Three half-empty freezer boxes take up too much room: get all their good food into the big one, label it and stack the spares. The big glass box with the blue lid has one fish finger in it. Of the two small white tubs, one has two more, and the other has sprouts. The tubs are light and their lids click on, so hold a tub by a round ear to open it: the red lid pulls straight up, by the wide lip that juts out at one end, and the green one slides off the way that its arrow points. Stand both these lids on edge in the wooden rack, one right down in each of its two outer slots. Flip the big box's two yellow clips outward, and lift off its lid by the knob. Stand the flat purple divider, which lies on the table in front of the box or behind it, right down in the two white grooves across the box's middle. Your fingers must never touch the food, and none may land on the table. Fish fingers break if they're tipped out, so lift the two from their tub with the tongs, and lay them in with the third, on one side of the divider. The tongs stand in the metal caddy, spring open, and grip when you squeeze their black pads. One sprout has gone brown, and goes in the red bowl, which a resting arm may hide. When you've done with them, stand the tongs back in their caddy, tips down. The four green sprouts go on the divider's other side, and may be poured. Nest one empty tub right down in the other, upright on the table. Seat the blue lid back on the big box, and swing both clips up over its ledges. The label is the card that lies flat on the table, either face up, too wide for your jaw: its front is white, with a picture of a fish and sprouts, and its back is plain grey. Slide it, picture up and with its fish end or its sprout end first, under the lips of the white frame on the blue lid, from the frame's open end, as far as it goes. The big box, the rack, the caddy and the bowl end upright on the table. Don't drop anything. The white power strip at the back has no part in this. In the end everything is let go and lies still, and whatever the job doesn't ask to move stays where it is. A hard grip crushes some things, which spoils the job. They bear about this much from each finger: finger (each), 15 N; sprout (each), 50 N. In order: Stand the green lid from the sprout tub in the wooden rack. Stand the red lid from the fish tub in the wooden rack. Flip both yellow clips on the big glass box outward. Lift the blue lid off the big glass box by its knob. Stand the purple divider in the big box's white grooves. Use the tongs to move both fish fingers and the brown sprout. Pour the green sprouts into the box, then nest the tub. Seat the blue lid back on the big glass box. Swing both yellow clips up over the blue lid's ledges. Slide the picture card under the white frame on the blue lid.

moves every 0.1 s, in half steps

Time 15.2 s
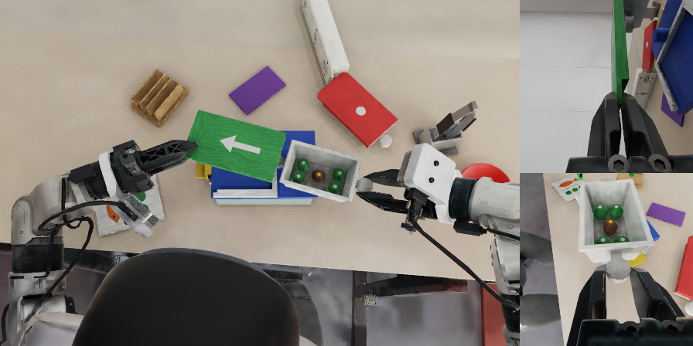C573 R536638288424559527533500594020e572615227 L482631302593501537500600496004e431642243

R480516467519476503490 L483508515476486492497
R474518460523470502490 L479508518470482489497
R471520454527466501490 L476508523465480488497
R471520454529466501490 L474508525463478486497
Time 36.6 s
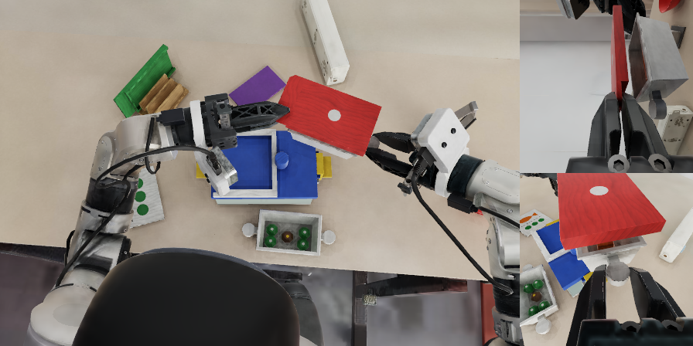C573 R540633303428547551557500582021e571618231 L513621309598503518498600498004e448640265

hold
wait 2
R526514509500506500490 L475502498496496499497
R553526521500512500490 L451504497491494498497
R548524520500512498490 L457504498491494498497
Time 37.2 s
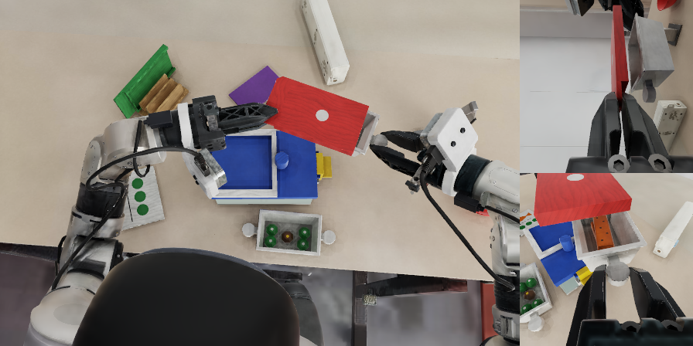C573 R544635305429546554561501579021e570619232 L508622309598503520498600496004e445641263

R551530521500514498490 L465502500487492494497
R553534523500514498490 L470506505480488493497
R567544530500518498490 L465512508476484492497
R546532520500512498490 L477506506483490495497
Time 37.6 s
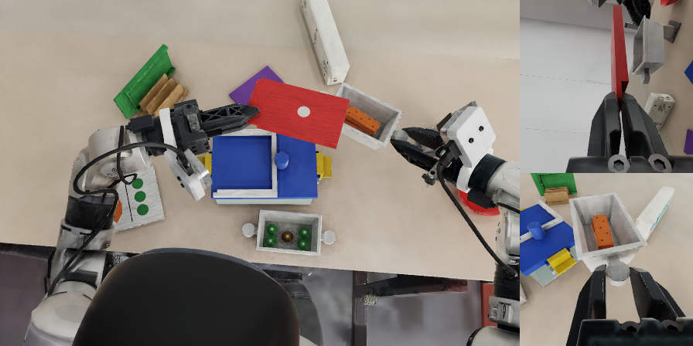C573 R554641309435547560568501574021e569622234 L503623310597502526502599485004e442642259

R525546516500514498490 L477508508483488495497
R507562515500518498490 L473512509477486494497
R503572518500520498490 L470514512474484493497
R501568514499518496490 L466514512470482491497
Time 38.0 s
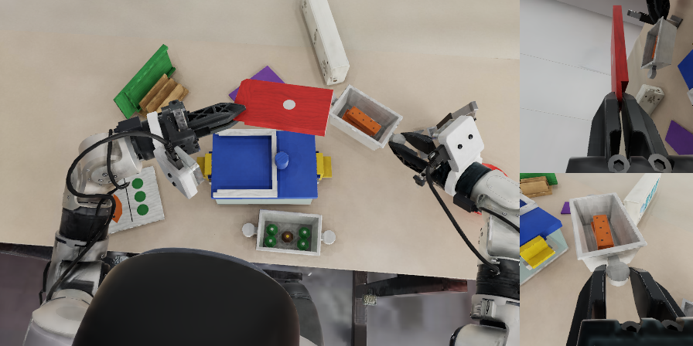C573 R555651311441547566575501566021e567626235 L498624312594502534507596473004e441643255

R498564513499514496490 L462516515466478490497
R497556507500510498490 L458520516461474489497
R499546504 L456518516461474487497
R500538500 L456520516461474487497
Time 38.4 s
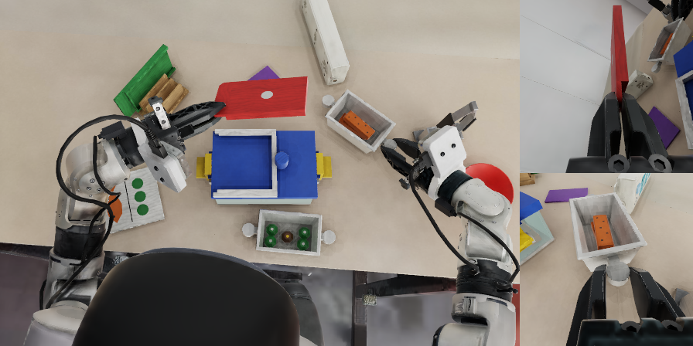C573 R555660312445547569579502561021e564630235 L491628315588505546519587454004e440645250

R498536500 L456520516461474489497
R496520503 L456522516459474489497
R496508503 L456522514459474489497
R496504501 L454524515459474489497
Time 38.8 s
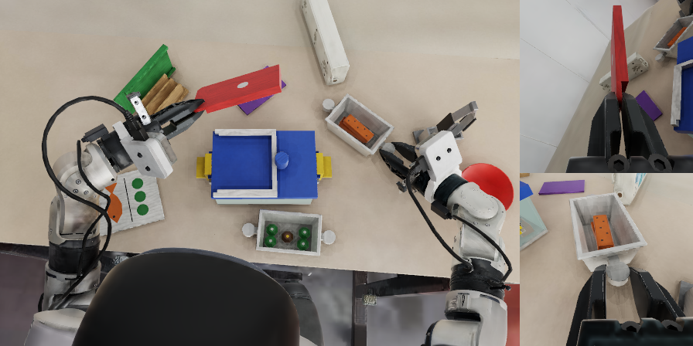C573 R556663313446547570579501561021e562632236 L483631317581511557533573440004e440646247

R494504499 L454524515459474489497
R494502499 L454526515459474489497
R494502499 L454528515459474487497
R494502499 L454528513457474488497
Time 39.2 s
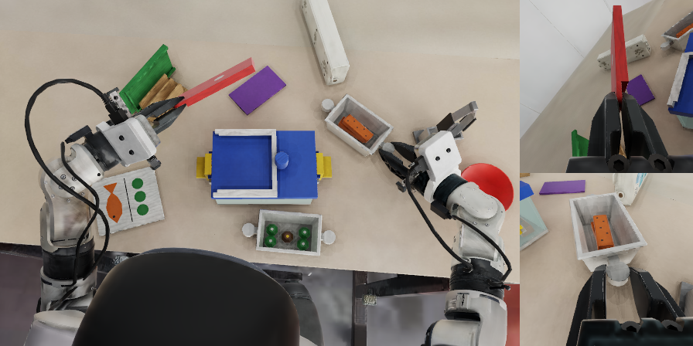C573 R555663313446547570579500561021e562632236 L476634320573519565547555431004e440646246

R496502501 L454528513457474490497
L454526513459474489497
L452528515460474491497
L452528513459474489497
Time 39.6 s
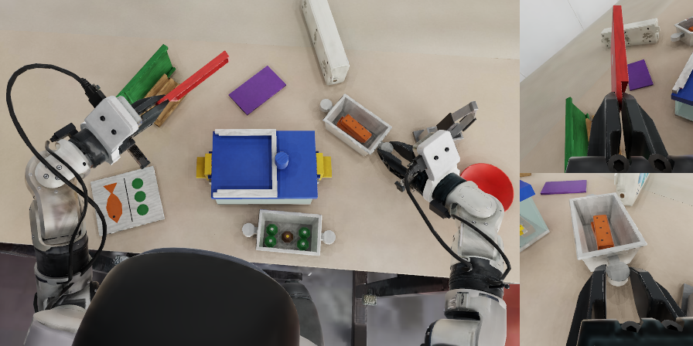C573 R555663313445547569579500562021e562632236 L468638323565530569560534428004e439645249

L452528513458474492497
L452528513457472490497
L454528513460474491497
L463526507470480493497
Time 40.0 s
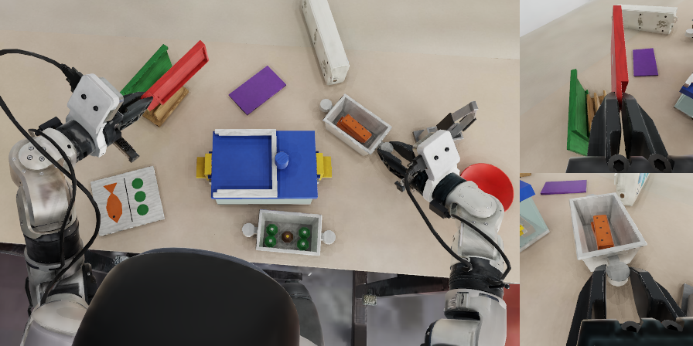C573 R555663313445547569579500562021e562632236 L462641325558541570571515432004e437642254

L467524506475482496497
L469520506479484498497
L471518507479486498497
L472518505481488497497
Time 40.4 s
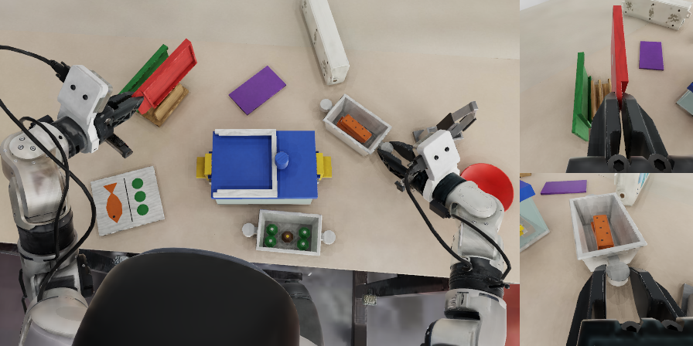C573 R555663313445547569579501562021e562632236 L458643325555547569577505436004e436640257

L478514504486490499497
L480514504488490500497
L478514504486490501497
L476514504484488499497
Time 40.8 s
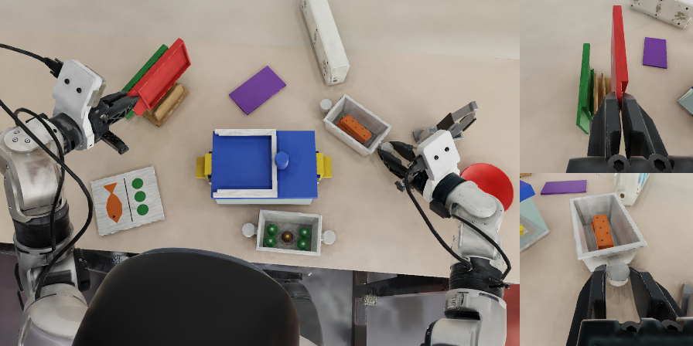C573 R555663313445547569579501562021e562632236 L455644326553551568579499439004e435639258

L480512504488492500497
L486512501492494501497
L490508500
L492506499
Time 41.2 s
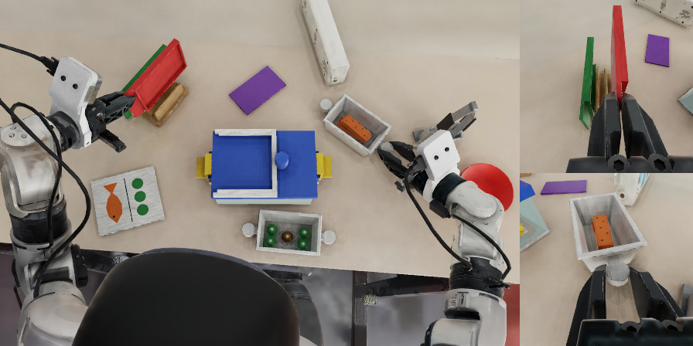C573 R555663313445547569579501562021e562632236 L454645326552553567581495441004e434638259

L492506501
L492504501
L492504501
L494504501
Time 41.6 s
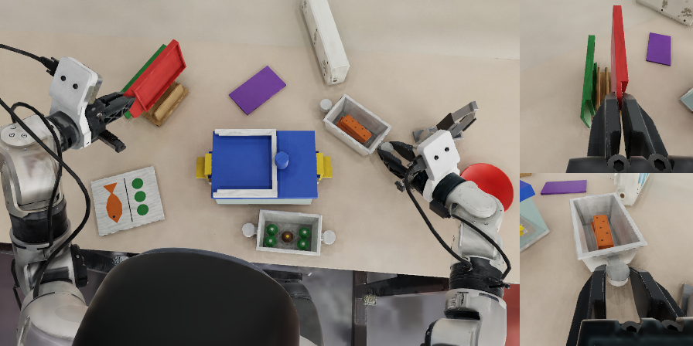C573 R555663313445547569579501562021e562632236 L454645326551554567581496442004e434638259

L496502501
hold
hold
hold
L500510502504500497497
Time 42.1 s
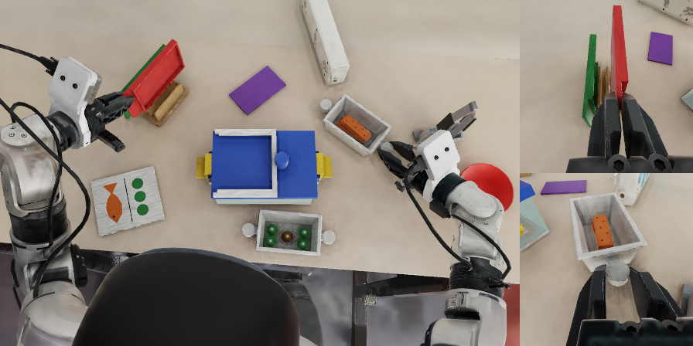C573 R555663313445547569579501562021e562632236 L454646326551554567581496442004e435638259

L500520502507500495497
L499524504509500494497
L499522504508500497497
L501522504
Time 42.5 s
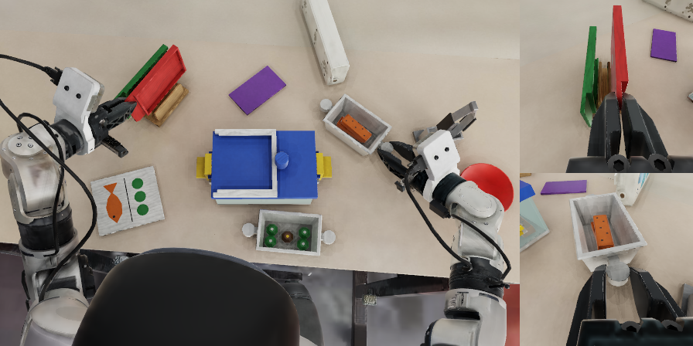C573 R555663313445547569579501562021e562632236 L453650326552551569581496441004e437641256

L502522502
L500520502
L500516502
L502516502
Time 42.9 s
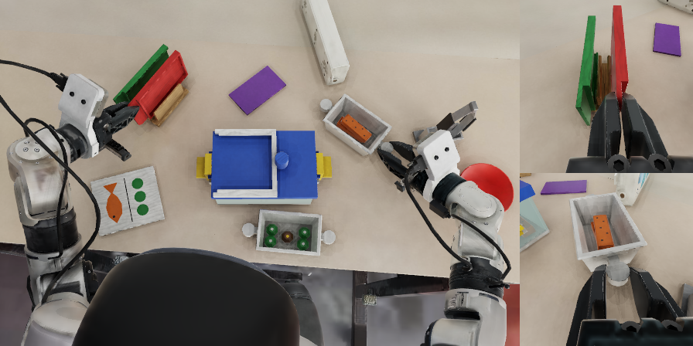C573 R555663313445547569579501562021e562632236 L453654327552551569581497441004e438642254

L502516502
L502516502
L502512502
L502506500
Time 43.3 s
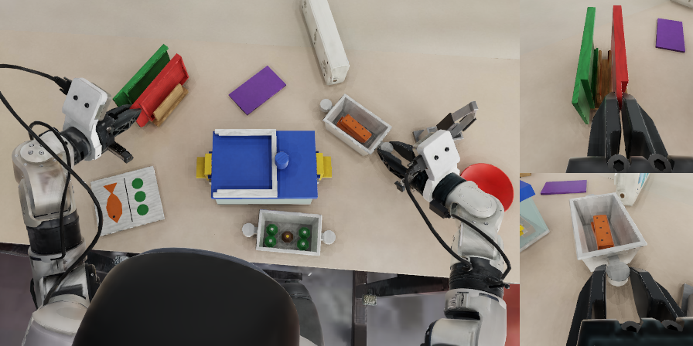C573 R555663313445547569579501562021e562632236 L453656327552551569581497441004e438643253

hold
hold
hold
R500500498500500500516 L502502500500500498514
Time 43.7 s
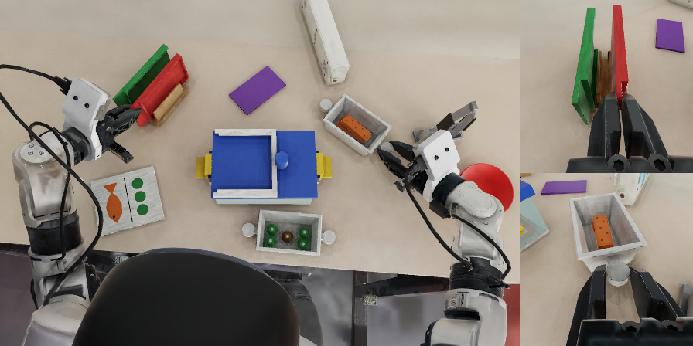C573 R555664313445547569579501562021e562632236 L453656327552550569581497441005e438643253

R500500498500500500516 L502502500500500498513
R500500500500500500514 L502502500500500498510
R498494502
R498494502
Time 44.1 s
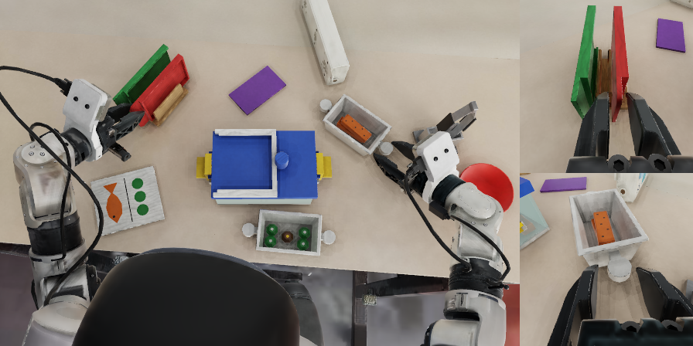C573 R555664312445548569579502562036e562632236 L454657327552550569581496442015e438643253

R498494502
R500496502
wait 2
R515486481 L489486482
R528472462500498498500 L477474466
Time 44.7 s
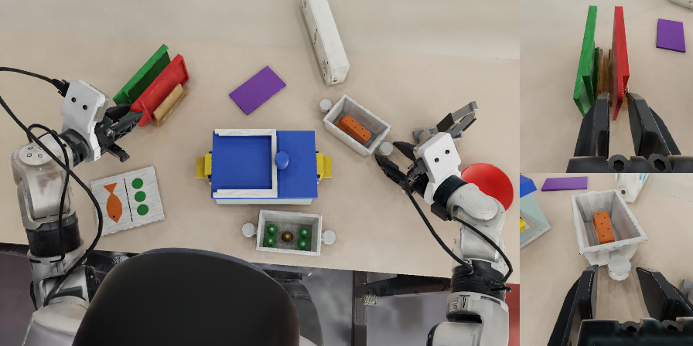C573 R556663310446549568578500562036e563631235 L452656325552550569581496442015e438643252

R513452459500486498464 L485464454498508502484
R488438468500472498464 L502460455500516502484
R462438481498462498478 L530474452499528504495
R452444484493458497500 L547490449497536505500
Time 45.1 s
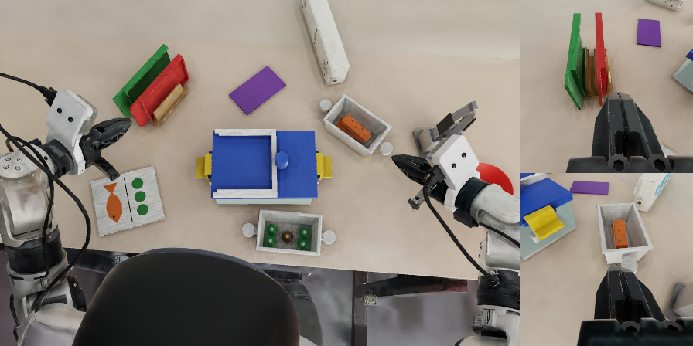C573 R554654305437551558567498574000e567626232 L454651317558551563575497433000e433642249

R443458490493456495500 L559498446495542505500
R448476485491458496500 L558500449495542505500
R465492488493472497500 L540500464497530505500
R476500490493478495500 L533502470499526504500
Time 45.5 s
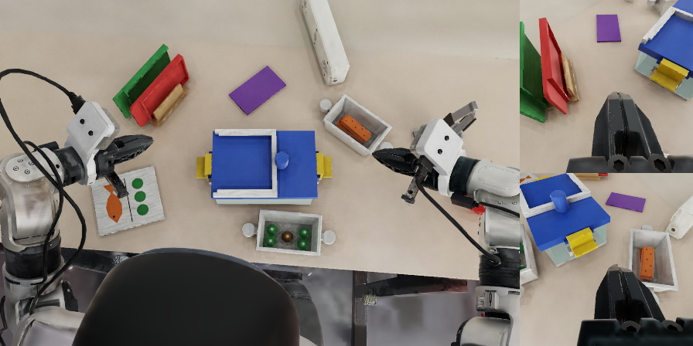C573 R545649304427554541548499588000e568623237 L462650310569554548559497419000e431641248

R478502492493480495500 L527502473498522502500
R477500494495480495500 L527502473496522503500
R481504495495484497500 L522502476496518503500e483488497
R489504496496490499500 L515502483498512502500e483488497
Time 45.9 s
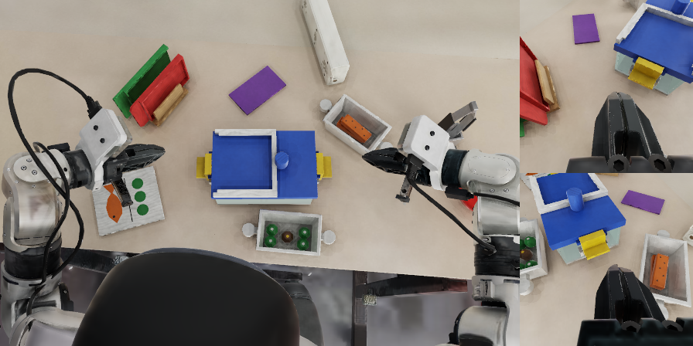C573 R541649303425558531538499593000e567622240 L467651306574555539549496413000e430640248

R491502498496492501500 L512500486498510502500
R491500498498492500500 L512500490500508500500
R490500500498490500500 L512500488498508502500
R490500500498490498500 L512500488500510502500
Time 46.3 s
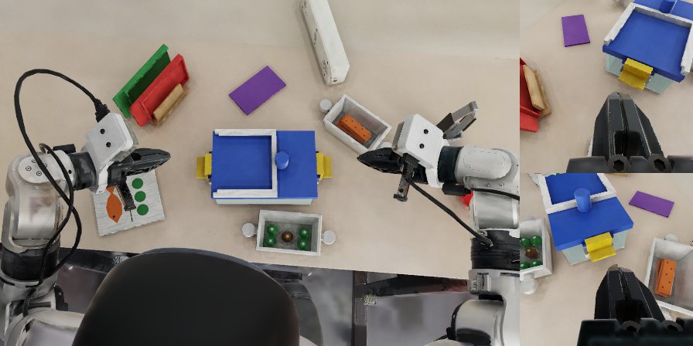C573 R539649303423558526532500595000e567622242 L469651304575556535544496410000e429639247

R490500500498492498500e500488512 L512502488498510502500
R494500499e503488506 L507500493500506502500
R496498499 L503500495
hold
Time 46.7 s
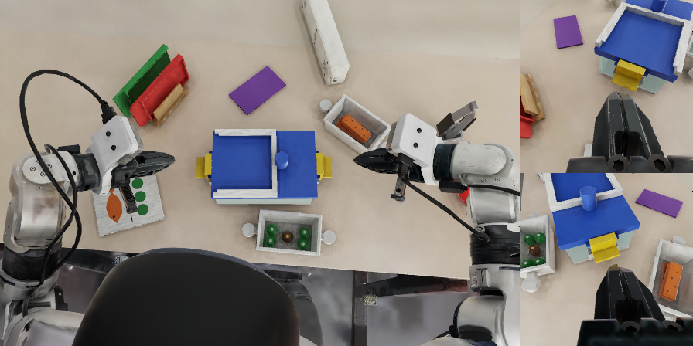C573 R538649302423560523529500596000e567620243 L471651303576556532541497409000e428639247

R500496502 Le492492499
R500496502 Le492492499
R500496502
R500496502
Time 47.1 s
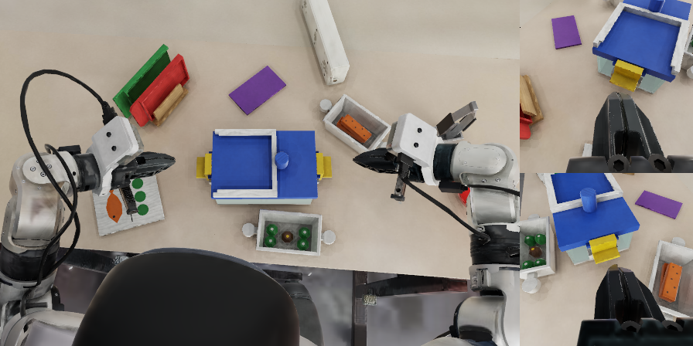C573 R538649302423559523529500596000e567620243 L471651302577556532540497409000e428638247

hold
hold
hold
hold
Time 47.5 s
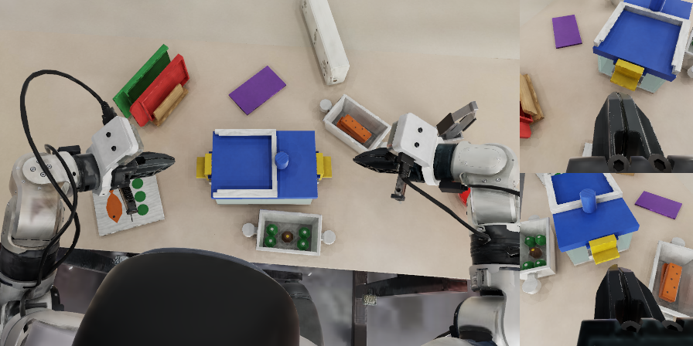C573 R538649302423559523529501596000e567620243 L471651302576556532541497409000e428638247

hold
R480514502 L520514500
R460530501 L539530501
R451540497500496500500 L549540499
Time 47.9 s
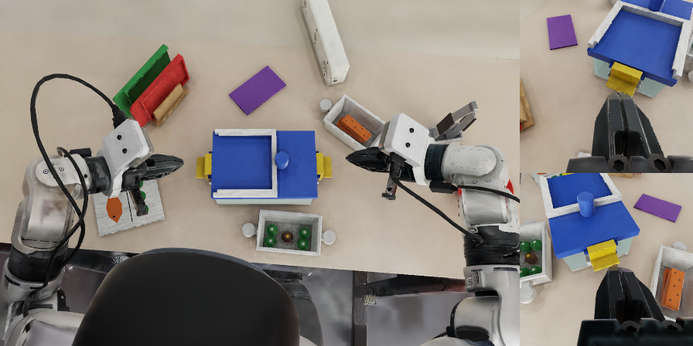C573 R536650303422558525530500595000e567621243 L474653302577556532541496409000e429639247

R456546494 L545540500502502502500
R475540495 L529532501
R485536495 L512532500
R497532494 L500528502
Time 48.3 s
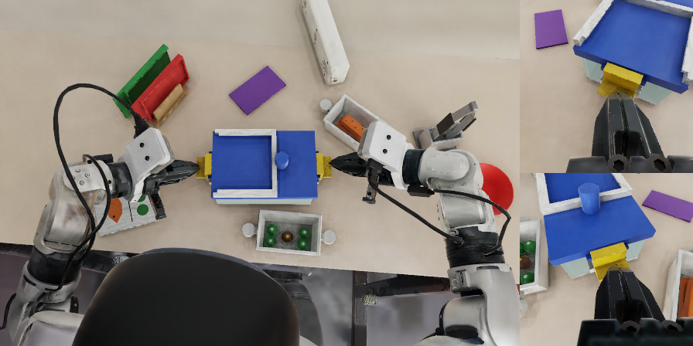C573 R530656303422558524529500596000e565625243 L479659302577556532540497408000e432642245

R503532493 L496524501
R507530495 L494522501
R507530493 L494522499
R507532493 L494522499
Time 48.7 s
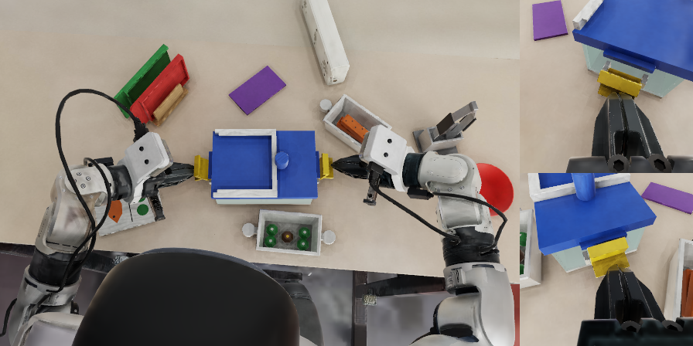C573 R532659304422558525530500595000e564626244 L478663302577556532540497408000e432642244

R505530493 L494522499
R501524492 L498514500
R499514492 L500508500
R503504493 L494502501
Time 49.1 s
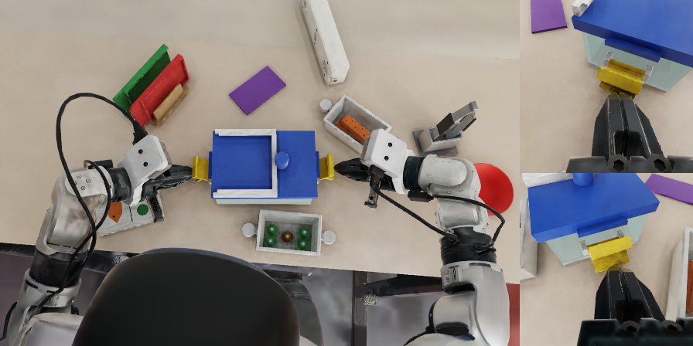C573 R533662303423558524530500595000e563627244 L477665302577556532540497408000e432642243

R511502494 L486498501
R521490494 L476486500
R528478497 L469474500
R530466499 L469464498
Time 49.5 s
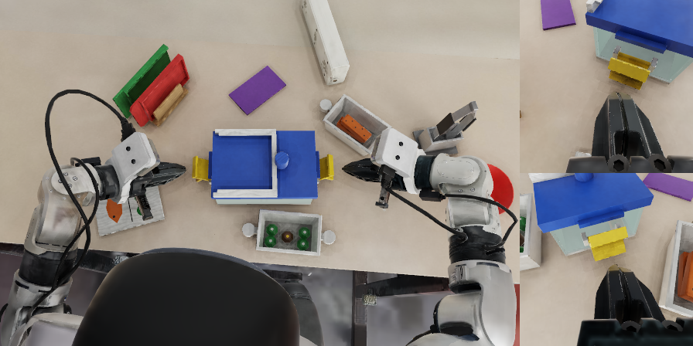C573 R537660303423560523529500596000e564625244 L472663303576557533541498409000e430641243

R530462499 L469460498
R518474499 L481472497
R508490499 L493486497
L502494498
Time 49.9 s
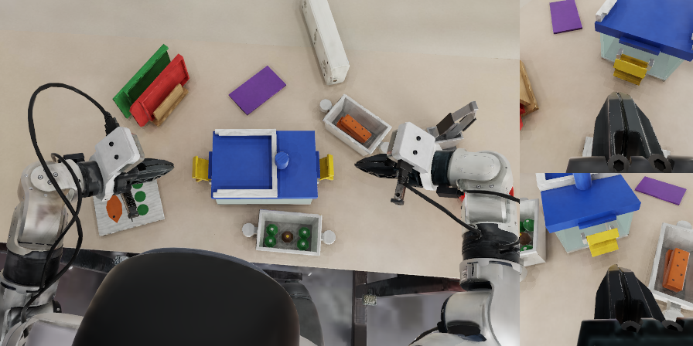C573 R540656303423559523529500596000e565623244 L469658303576556533541498409000e428639243

hold
R496498499
R496498499
R496498499
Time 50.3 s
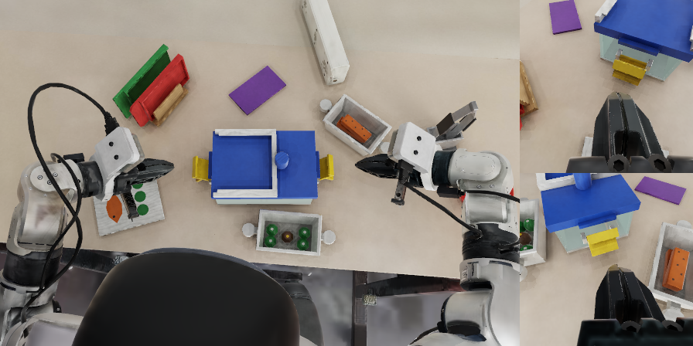C573 R540656303423559523529500596000e565623244 L469658302576556532541498409000e428639243

hold
hold
hold
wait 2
L512480500500504500540
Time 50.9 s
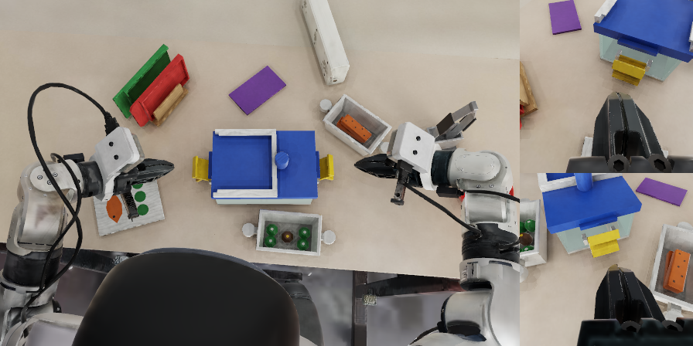C573 R540656303423559523529500596000e565623244 L469658302576556532540498409005e428639244

L527460501500508500540
L555444498498516502531
L576444494496522501511
L586466490494526503500
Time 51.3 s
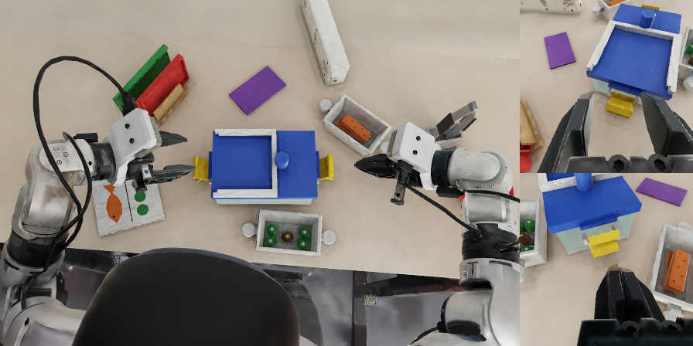C573 R540656303423559523529500596000e565623244 L479647304579555526531500405041e429637254

L583490489492526503500
L574504491492522503500
L568508494494518503500
L558510497494516503500
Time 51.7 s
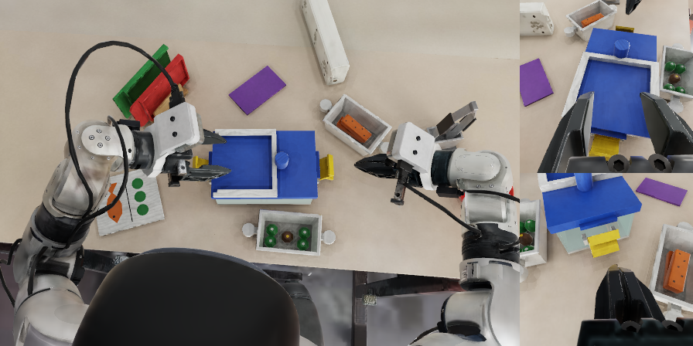C573 R540656303423559523529500596000e565623244 L493645301582556512516498401041e435635263

L551510499496514503500
L541510503497510505500
L527508503498506502500
L521506506500504502500
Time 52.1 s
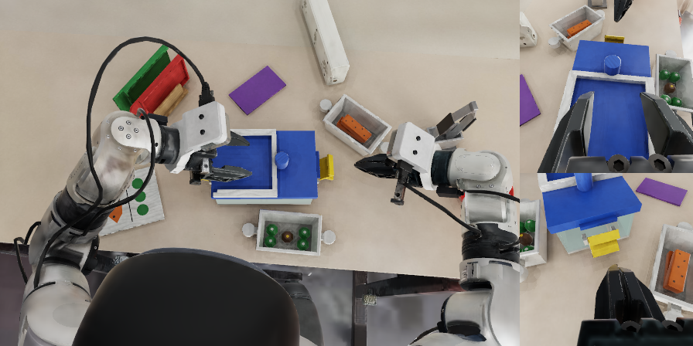C573 R540656303423559523529500596000e565623244 L500646301582557505509496400041e439634267

L520504507500504502500
L521502506
L519502505502504502500
L519502505502504502500
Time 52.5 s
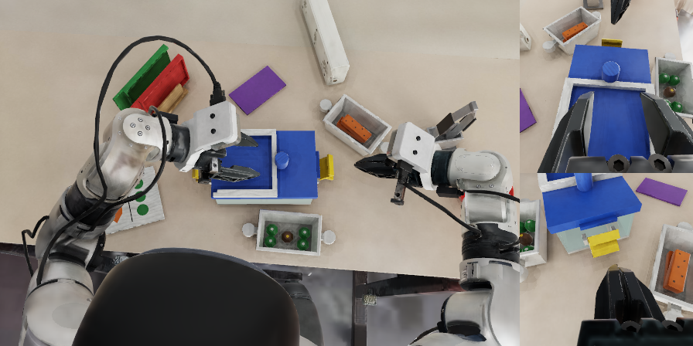C573 R540656303423559523529500596000e565623244 L503646300582557502506495400041e441634269

L520500507
L520500507502504502500
L511502506
L505500505
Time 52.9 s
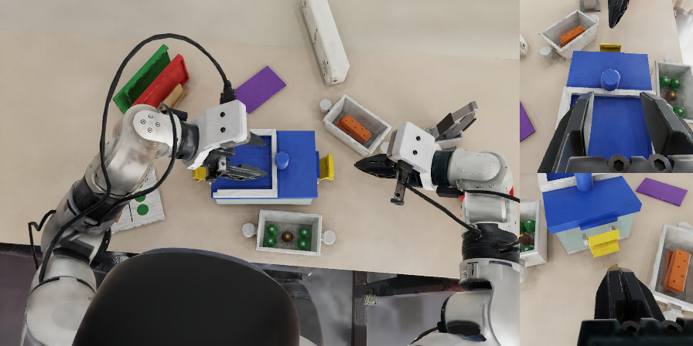C573 R540656303423559523529500596000e565623244 L505646301582558500503496400041e442634270

L503500506
L503500506
L503500506
L503498504
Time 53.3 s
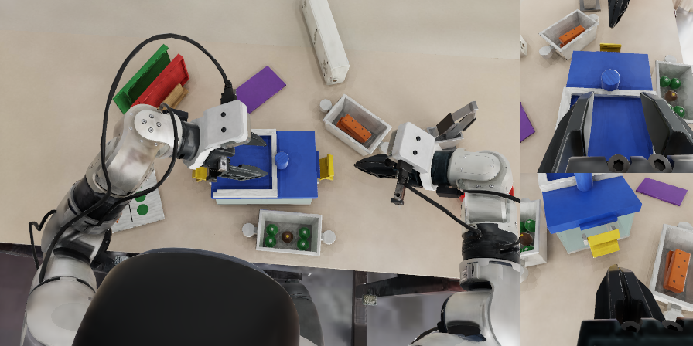C573 R540656303423559523529500596000e565623244 L506647301582558500503496400041e442634270

L501498504
hold
hold
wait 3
L513510502
